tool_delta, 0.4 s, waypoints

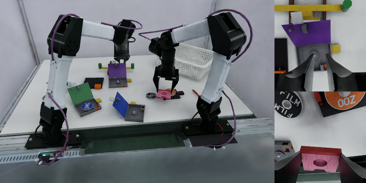R 133 527 792, 2 100 9, 98 0 -18, 62. L -83 472 998, -6 65 76, 100 4 5, 24. Camera 607, 0 56 83, 100 0 0

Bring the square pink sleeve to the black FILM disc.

R553475477499498500460 L466537459500508497488
